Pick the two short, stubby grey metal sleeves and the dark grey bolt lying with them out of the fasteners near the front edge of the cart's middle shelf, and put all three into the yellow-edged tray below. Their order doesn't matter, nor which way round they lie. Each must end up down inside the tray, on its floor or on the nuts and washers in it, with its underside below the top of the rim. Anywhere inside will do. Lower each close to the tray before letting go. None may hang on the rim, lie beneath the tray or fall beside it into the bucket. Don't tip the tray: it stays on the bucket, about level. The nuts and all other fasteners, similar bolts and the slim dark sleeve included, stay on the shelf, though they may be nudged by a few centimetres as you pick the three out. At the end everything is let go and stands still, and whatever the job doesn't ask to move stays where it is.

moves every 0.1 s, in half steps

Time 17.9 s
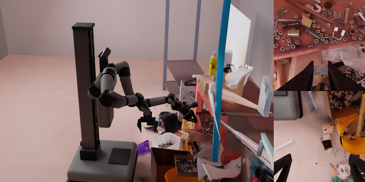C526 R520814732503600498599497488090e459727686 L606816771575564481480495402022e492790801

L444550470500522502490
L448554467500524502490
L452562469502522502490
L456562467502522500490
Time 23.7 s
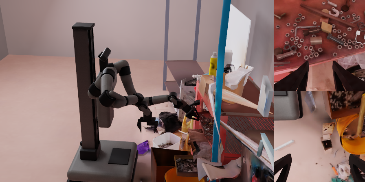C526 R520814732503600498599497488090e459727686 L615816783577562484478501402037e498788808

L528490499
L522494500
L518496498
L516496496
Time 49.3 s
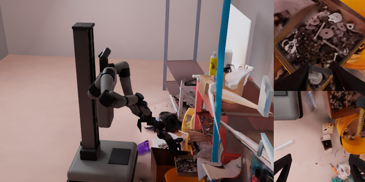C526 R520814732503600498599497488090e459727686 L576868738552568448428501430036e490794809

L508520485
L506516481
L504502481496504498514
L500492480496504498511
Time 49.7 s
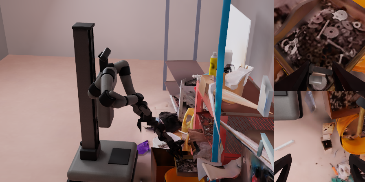C526 R520814732503600498599497488090e459727686 L579871737553567448429502430040e496788804

L496494484498504500510
L497498490
L495498490
L495500492
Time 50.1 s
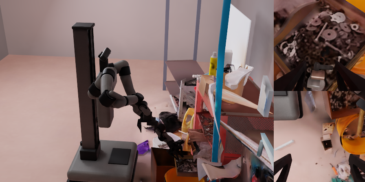C526 R520814732503600498599497488090e459727686 L579871737553567448428502430045e496788804

L495500494
L490476501
L483452506
L482432534
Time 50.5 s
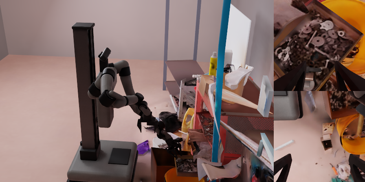C526 R520814732503600498599497488090e459727686 L575864733551566444426499432045e494791809

L482424556
L474436541
L477454529
L488480519
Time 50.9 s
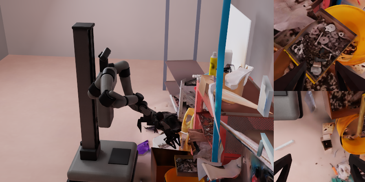C526 R520814732503600498599497488090e459727686 L573849741552566446428501431045e489797823

L495496509
L498506504
L498504502
hold
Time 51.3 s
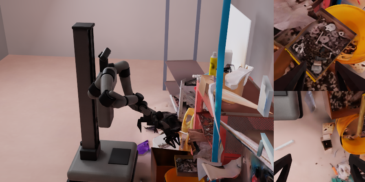C526 R520814732503600498599497488090e459727686 L572849742552566446428501431045e488797824

hold
hold
hold
hold
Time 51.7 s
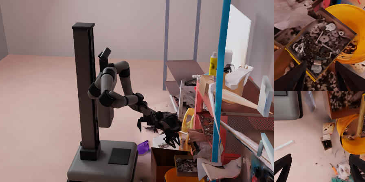C526 R520814732503600498599497488090e459727686 L572849742552566446428501431045e488797824

hold
hold
hold
hold
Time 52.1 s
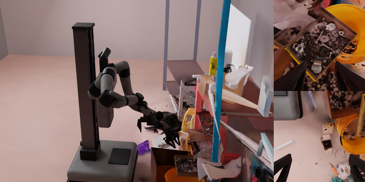C526 R520814732503600498599497488090e459727686 L572849742552566446428501431045e488797824

hold
hold
hold
hold
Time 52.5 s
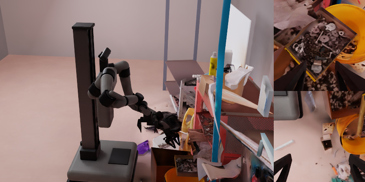C526 R520814732503600498599497488090e459727686 L572849742552566446428501431045e488797824

done
